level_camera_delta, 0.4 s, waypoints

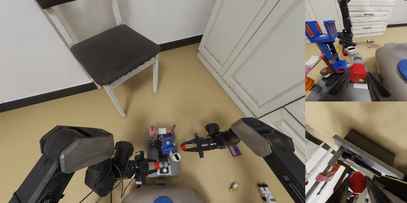R 177 684 108, -94 34 -7, 23 48 -85, 30. L 7 591 13, 80 60 8, 11 0 -99, 30. Camera 823, 0 86 51, 100 0 0

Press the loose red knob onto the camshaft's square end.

R476487498499498512484 L499502496499500500484
